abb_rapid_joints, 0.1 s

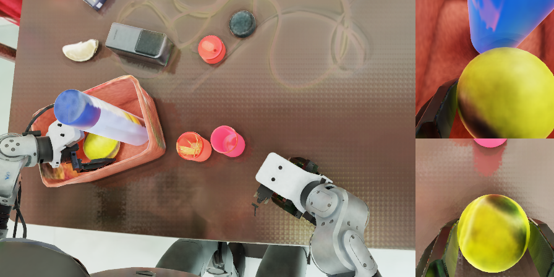R joints -3 -48 5 -40 8 51 54, 194 -137 22, 28 53 -80, 87 -49 -2, 55. L joints -12 72 -4 -2 -29 24 -66, 240 216 36, 22 -61 -76, -89 -45 10, 72. Camera 164 -193 695, 13 28 -95, 7 -96 -27
T_ROB_R: MoveAbsJ [-3.0,-48.2,4.6,-40.2,7.9,51.4,53.6], vmax, fine, tool0;
T_ROB_R: g_MoveTo 55.0;
T_ROB_L: MoveAbsJ [-12.5,72.4,-4.3,-1.7,-28.6,24.3,-65.6], vmax, fine, tool0;
T_ROB_L: g_MoveTo 72.3;

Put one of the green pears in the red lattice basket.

T_ROB_R: g_MoveTo 34.5;
T_ROB_L: MoveAbsJ [-12.5,72.5,-4.0,-1.2,-28.7,24.0,-65.7], vmax, fine, tool0;
T_ROB_L: g_MoveTo 50.1;
